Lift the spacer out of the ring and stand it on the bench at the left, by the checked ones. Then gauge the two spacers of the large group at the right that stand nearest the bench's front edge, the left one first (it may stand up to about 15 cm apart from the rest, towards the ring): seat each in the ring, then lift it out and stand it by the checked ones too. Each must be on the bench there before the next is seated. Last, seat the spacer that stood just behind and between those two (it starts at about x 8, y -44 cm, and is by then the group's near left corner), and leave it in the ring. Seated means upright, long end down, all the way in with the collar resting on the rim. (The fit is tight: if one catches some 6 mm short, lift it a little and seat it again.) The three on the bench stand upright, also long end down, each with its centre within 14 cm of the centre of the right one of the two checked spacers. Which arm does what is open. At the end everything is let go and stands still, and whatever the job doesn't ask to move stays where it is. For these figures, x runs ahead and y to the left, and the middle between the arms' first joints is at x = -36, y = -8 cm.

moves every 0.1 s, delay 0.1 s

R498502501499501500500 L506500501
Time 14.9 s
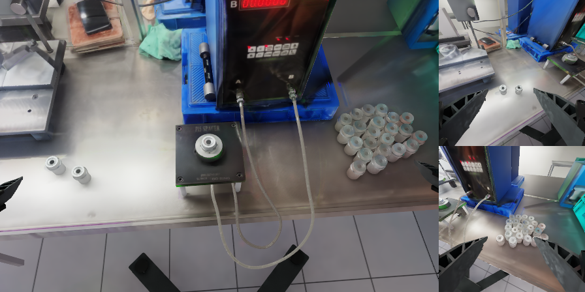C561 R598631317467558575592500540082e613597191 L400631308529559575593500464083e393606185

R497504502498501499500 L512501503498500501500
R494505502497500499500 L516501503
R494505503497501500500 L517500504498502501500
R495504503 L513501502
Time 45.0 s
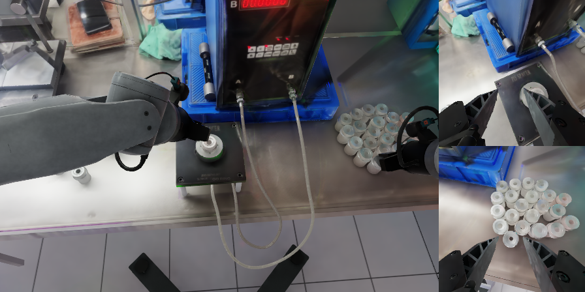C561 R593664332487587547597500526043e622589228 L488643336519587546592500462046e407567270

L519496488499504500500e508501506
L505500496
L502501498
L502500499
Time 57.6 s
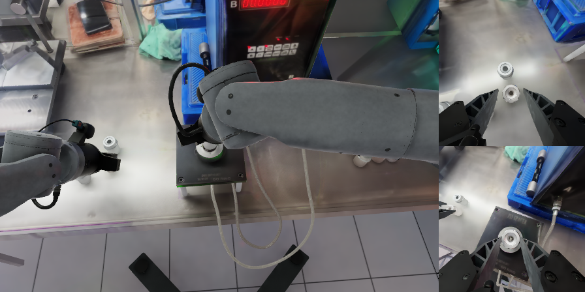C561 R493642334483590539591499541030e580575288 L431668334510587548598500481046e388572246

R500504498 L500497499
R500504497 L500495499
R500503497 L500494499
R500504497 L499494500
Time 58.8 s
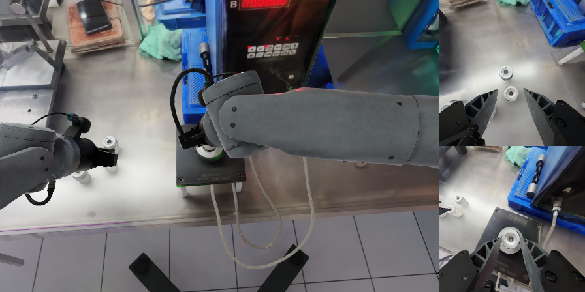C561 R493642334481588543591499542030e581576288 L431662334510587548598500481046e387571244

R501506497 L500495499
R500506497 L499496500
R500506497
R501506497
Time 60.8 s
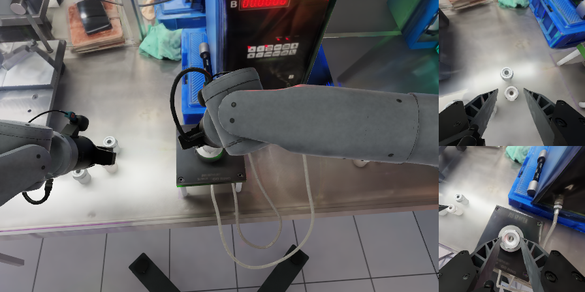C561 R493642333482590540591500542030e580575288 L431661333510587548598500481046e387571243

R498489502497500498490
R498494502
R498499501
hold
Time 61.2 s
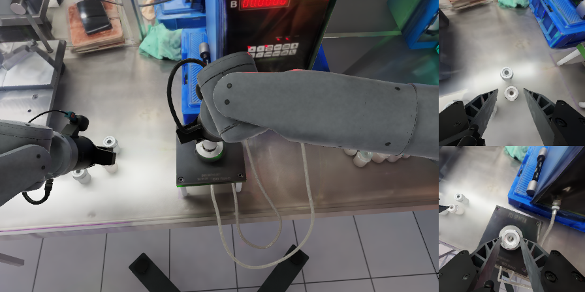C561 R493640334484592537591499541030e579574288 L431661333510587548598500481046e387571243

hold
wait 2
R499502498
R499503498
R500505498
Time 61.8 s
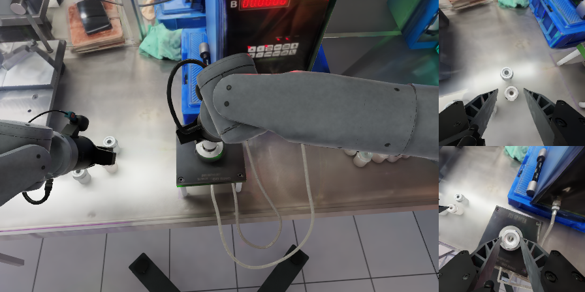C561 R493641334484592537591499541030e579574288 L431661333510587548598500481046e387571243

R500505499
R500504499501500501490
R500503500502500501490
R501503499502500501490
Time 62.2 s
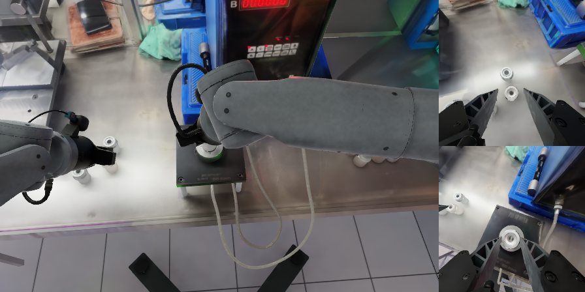C561 R492642334483591539591499542030e579575288 L431661333510587548598500481046e387571243

R501503500502500501490
R501504499502500501490
R501505499503500501490
R501504498
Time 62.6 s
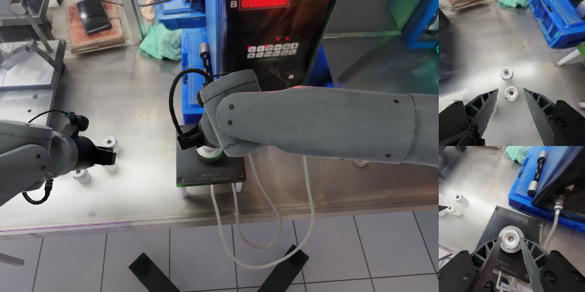C561 R493643334482589542591499542030e580576288 L431661333510587548598500481046e387571243

R501502498
hold
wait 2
R500505499
R500509499
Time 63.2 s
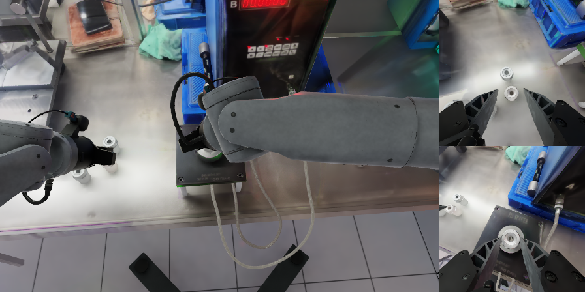C561 R493644333482589543591499542030e581577288 L431661333510587548598500481046e387571243

R500507499
R500506499
R500507499
R500508499
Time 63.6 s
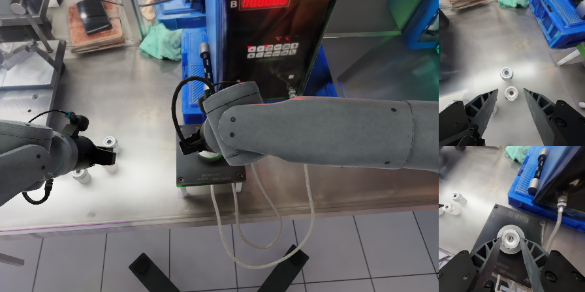C561 R493646333482589543591499541030e581578288 L431661333510587548598500481046e387571243

R500507499
R500507499
R500507499
R500507499
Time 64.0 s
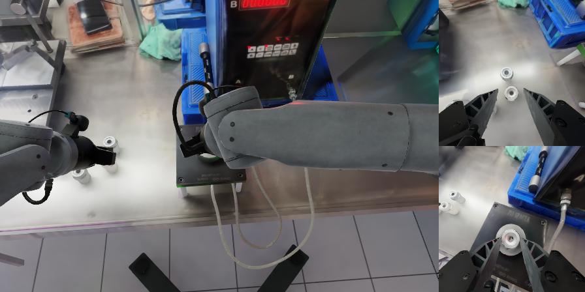C561 R493649333481588543591499541030e581579288 L431661333510587548598500481046e387571243

R500504499
R500502499
R500502499
R500502499
R500502499
R500502499
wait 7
R500501499500500501515
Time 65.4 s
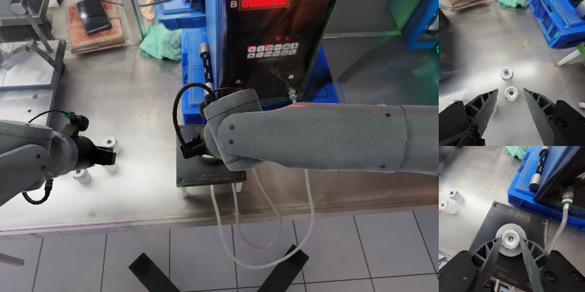C561 R493650333482588543591499541030e581579288 L431661333510587548598500481046e387571243

R500499499500500501515
R500498500500500500512
R502496502
R505481502
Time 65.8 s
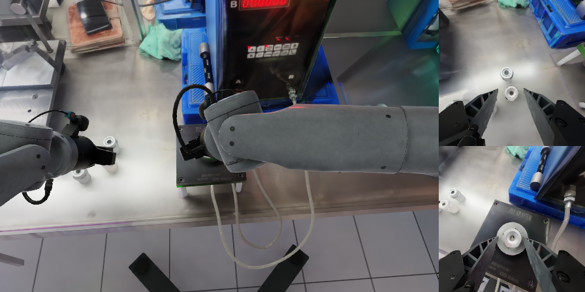C561 R493650332481589542591499542044e582579288 L431661333510587548598500481046e387571243

R508467502
R519470505502501501500
R530482504502503501500
R537492503501505501500
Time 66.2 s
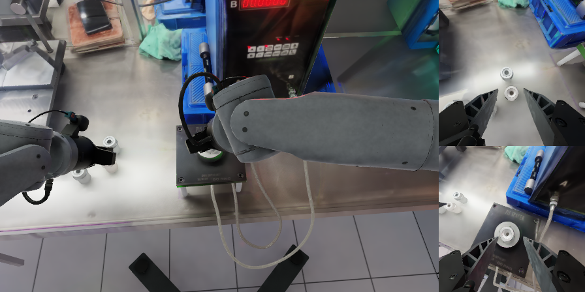C561 R499642332482589542591500541044e587576284 L431661333510587548598500481046e387571243

R537495502501505500500
R537497502501505500500
R537497502501506500500
R537497502501506501494
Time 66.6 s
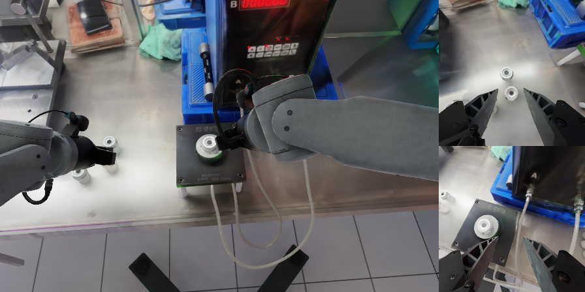C561 R513642333484589543594500535044e597577277 L431661333510587548598500481046e387571243

R537497502502506501494
R538498501502506500500
R537498501501505500500
R537497501501505501500
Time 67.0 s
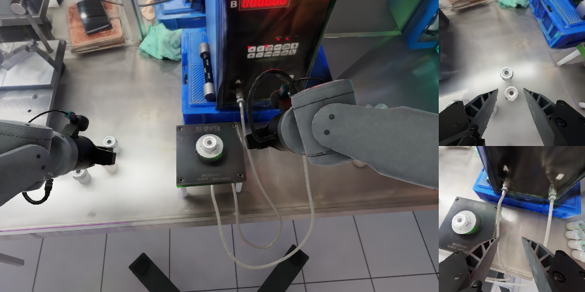C561 R527642333487588545596499529038e606579268 L431661333510587548598500481046e387571243

R538497502501506501500
R538498501501506500500
R537499501501506500500
R536501501501506501500
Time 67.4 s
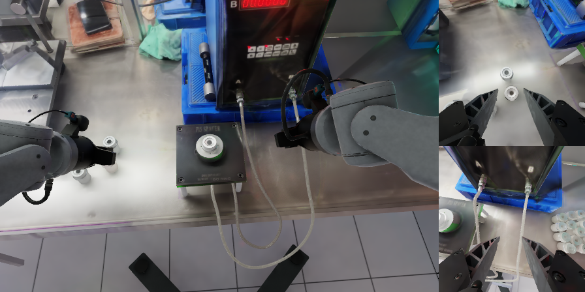C561 R542643333490588546598499522038e613581258 L431661333510587548598500481046e387571243

R537502502501506501500
R537505501501506500500
R537508501501506500500
R536510502501505500500
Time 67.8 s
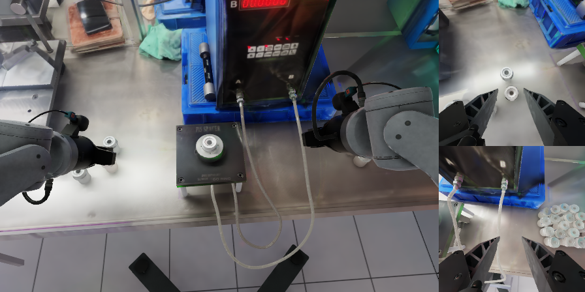C561 R553644334493588547599500516038e617583250 L431661333510587548598500481046e387571243

R537512502500504500500
R536514502500503500500
R536515502
R535515502
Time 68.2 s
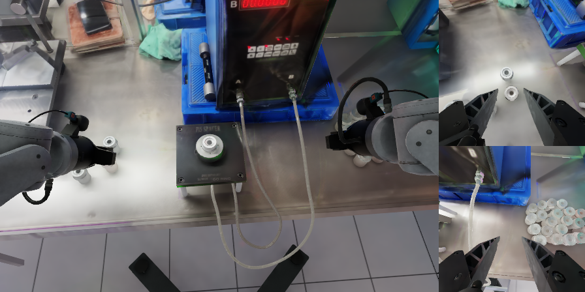C561 R567650335494587548599500513038e619586242 L431661333510587548598500481046e387571243

R535515502
R532515502
R528514501
R519509500
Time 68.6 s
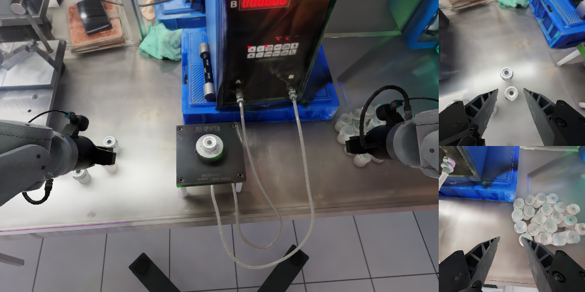C561 R579657336494587548599500513038e621588237 L431661333510587548598500481046e387571243

R515507501
R514507502
R512506501
R509505501
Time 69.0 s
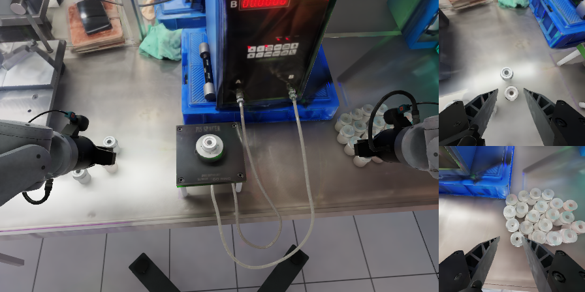C561 R582660336494588548599500513038e621588236 L431661333510587548598500481046e387571243

R508504501
R508503501
R506503502
R505503502
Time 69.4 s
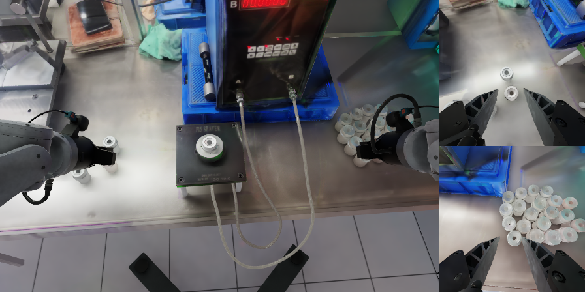C561 R584662336494588548599500512038e621588236 L431661333510587548598500481046e387571243

R504503501
R503503502
R503503502
R503503502
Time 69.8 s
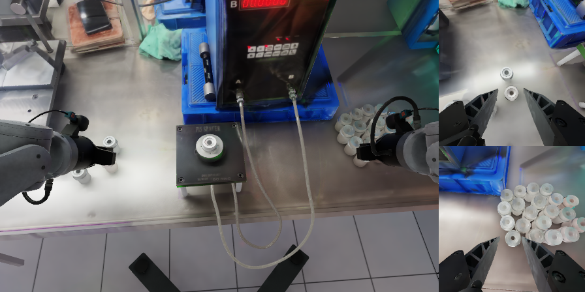C561 R585664336494588548599500512038e621588236 L431661333510587548598500481046e387571243

R502501502
R502499502
R502498502
R502498502
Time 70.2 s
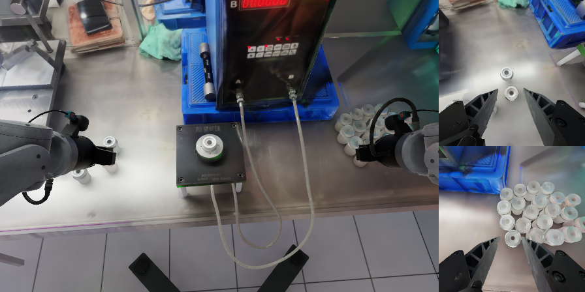C561 R585665336494588548599500512038e621588236 L431661333510587548598500481046e387571243

R502498502
R502498502
R501498501
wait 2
L505497503500501501500e502498504
L518488509501502502500e507494513
L538478516503504503500e515489526
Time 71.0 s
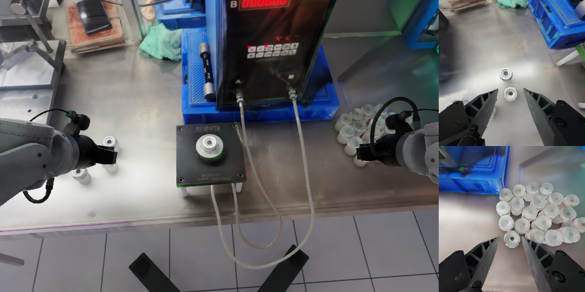C561 R585664337495588548599500512038e621588236 L434659335509587549598501480046e389570246

L560472518503506503500e523488536
L581472511502509502500e530490544
L594474501501511500500e535494545
L597479488499512499500e537499543
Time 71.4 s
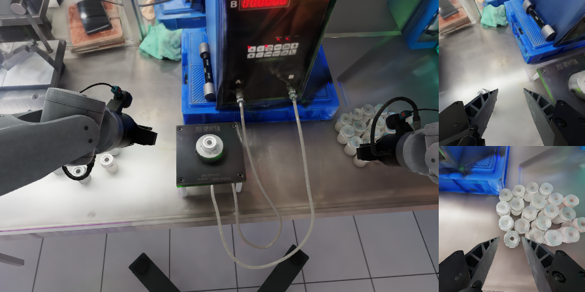C561 R585664337495587548599500512038e621588236 L462647341511586550596504471046e398567260

L591483479498512498500e536503538
L575488476497510497500e530505529
L547493482498506498500e520504518
L520498492499503499500e509502507
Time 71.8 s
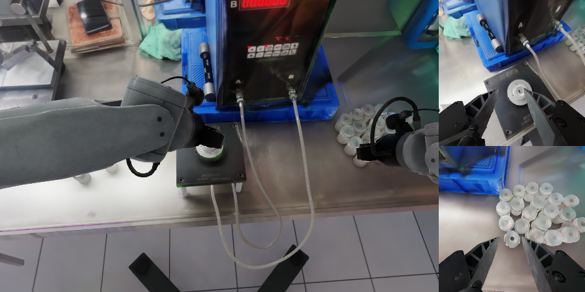C561 R585664337495587548599500512038e621588236 L491642334520587546591500460046e408567272

L505500497
hold
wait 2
L501505500
L501510501
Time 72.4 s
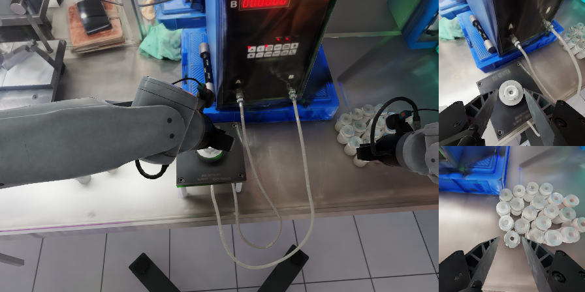C561 R585664337495587548599500512038e621588236 L493642333521587545591500459046e410567273

R501505500 L501512501e506495502
R502509500 L500512500e506492502
R503513498 L499509501
R502514498 L499510501
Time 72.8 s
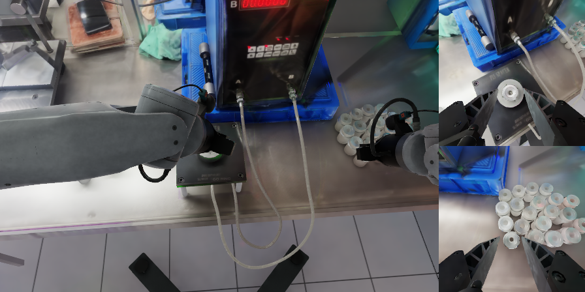C561 R586666337495587549599500512038e621589236 L493646334521587545591500459046e411567274

R500511499 L500508500500500500489
R500509499 L500507500500500500489
R500505499499500500474 L500503500500500500471e504494501
R501504498499500500474 L500502500500500501476e505492500
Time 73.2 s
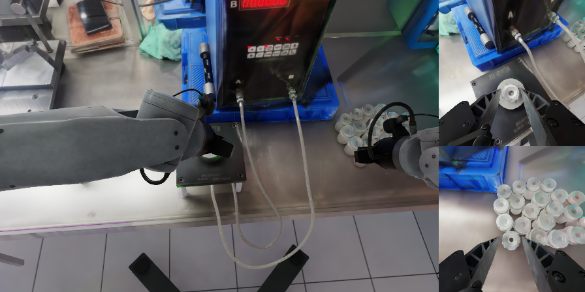C561 R586668337495587549599500512030e621589237 L493649334521587545591499459030e411567274

R500503499499500500483 L500500501500500501484
R500503499499500500483 L501500501500500500484
R501500498499500500483 L501498502500500500484
R501498498 L501495503
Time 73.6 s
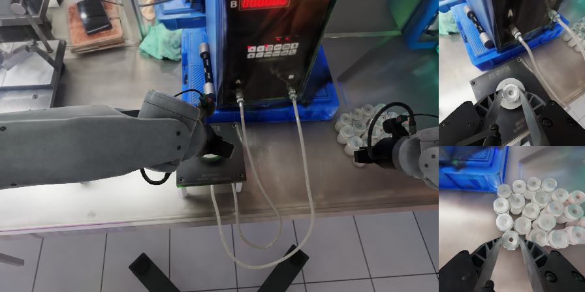C561 R586668337495587549599500512030e621589237 L493649334521587545591500459030e412565274

R501493498 L501491503
R500488499 L501487503
R500483500 L501484503
R500483500 L501482503
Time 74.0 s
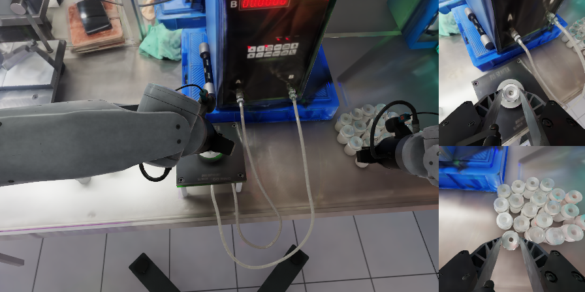C561 R586666336495588547599500512030e621589236 L493646334520588544591500458030e412564274

R500488501 L501488503
R499489501 L500489502
R499486500 L500487502
R500487501 L500488502
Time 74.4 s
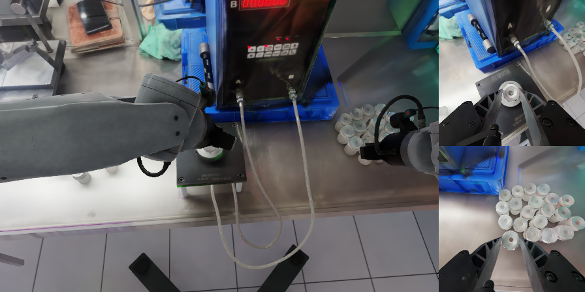C561 R586661335495588547599500512030e621588234 L493641334521587544591500458030e412562273

R500486502 L500490501
R500485501 L499489500
R499485502 L499489501
R500491501 L499493501
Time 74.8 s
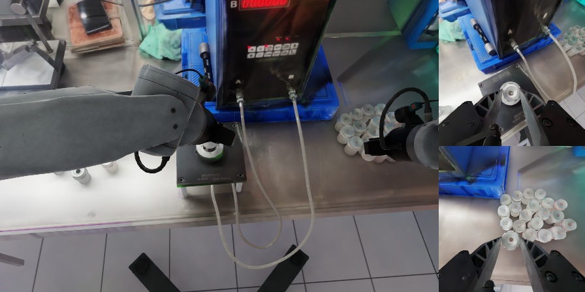C561 R586656336495588547599500512030e621588234 L493637334521587544591500458030e412560272

R500496501 L500497501
R500498501
hold
hold
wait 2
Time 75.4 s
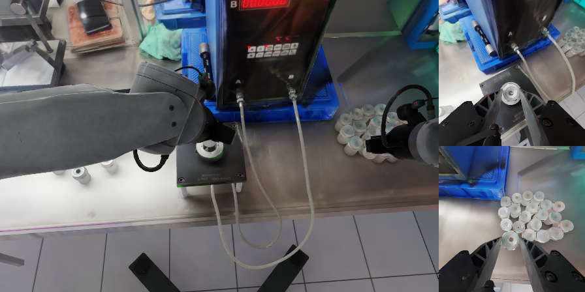C561 R586655336495588548599500512030e621588233 L493636334521587545591500459030e412560271

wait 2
L494500502e497500498
L477501507502497501490e487501491
L452504511503495503490e475504481
L434507511502493503490e465507471
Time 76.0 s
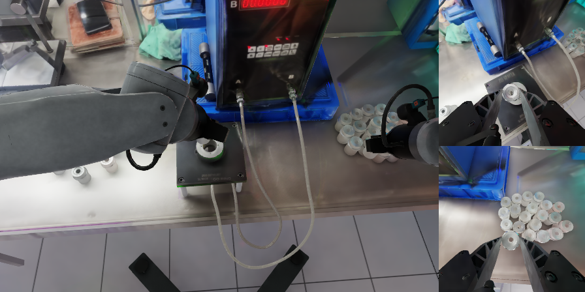C561 R586655336495588548599500512030e621588233 L484637336517586548592503461030e406561266

L422510506502491502490e459511462
L417514498501491502490e457516455
L420520488499491501490e459522450
L429524480498491499490e464527448
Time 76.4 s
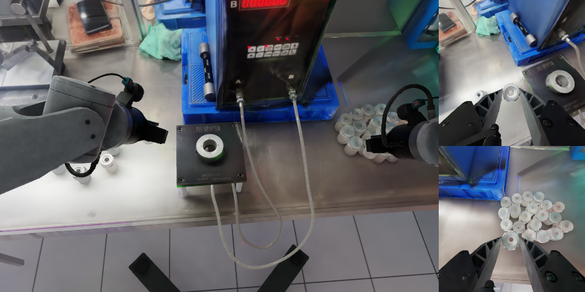C561 R586655336495588548599500512030e621588233 L452642335509586551596507472030e392567250

L443527473498493497490e470531448
L458527470498495496490e477532452
L472525472497496495490e485529460
L484520478497497495490e491524471
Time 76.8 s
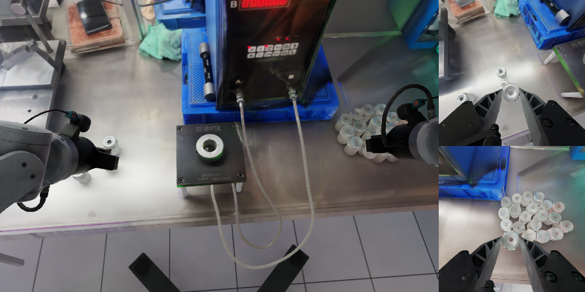C561 R586655336495588548599500512030e621588233 L434652324508587549598503479030e383577233

L492512486498498497490e495515482
L498506493e498507492
L500502498
hold
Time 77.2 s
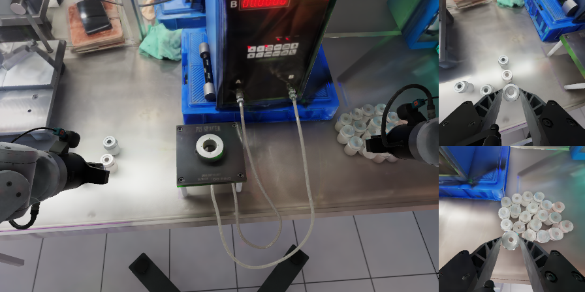C561 R586655336495588548599500512030e621588233 L432655321510587548598500480030e382582227

hold
hold
R488490500
R476480500
R463470501
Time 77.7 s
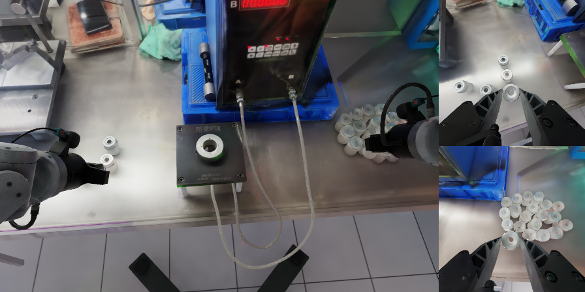C561 R582651335495588547599500510030e621587235 L432655321510587548598500480030e382582227

R460467501
R462472501501497500490
R466478502501496500490
R468483501500496499490
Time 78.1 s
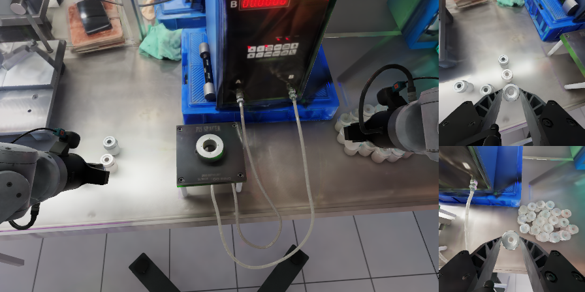C561 R568641335494588547599500512030e619585242 L432655321510587548598500480030e382582227

R466485502500495499490
R464489502500494500490
R464492501499495500490
R464495501499495499490
